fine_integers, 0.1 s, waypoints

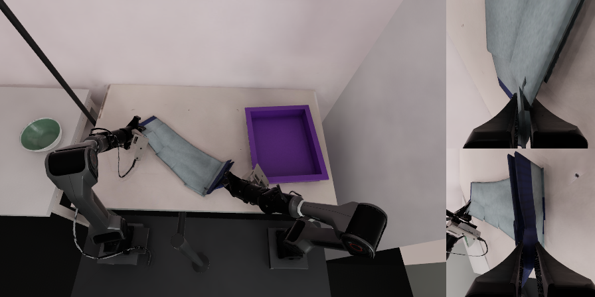R 180 -60 84, 46 60 -66, -40 -52 -75, 12. L 423 292 39, 66 -26 -71, -58 41 -70, 12. Camera -127 -43 936, 47 -1 -89, 2 -100 2
17985,-6031,8373,-21846,7528,-3413,1163,42252,29157,3877,-12372,22001,-8124,1198

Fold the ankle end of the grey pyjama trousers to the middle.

17216,-6426,6703,-22557,7224,-3280,0,42514,30102,4027,-13079,21381,-7939,0
